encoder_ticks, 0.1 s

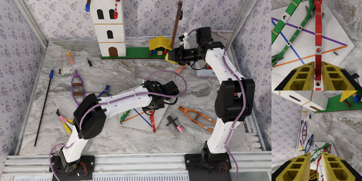R joints 3 109 92 -44 -53 12, 435 -147 201, 25 81 -53, 23 -58 -78, 18. L joints -63 121 101 -62 -18 -68, 254 -57 85, 34 4 -94, 14 -99 1, 10. Camera -152 2 953, 49 1 -87, -1 -100 -2
2081,3284,3093,1549,1447,2189,18,1330,3429,3200,1340,1843,1270,10

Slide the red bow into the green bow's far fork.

2081,3284,3093,1549,1447,2189,18,1330,3417,3261,1283,1828,1298,0
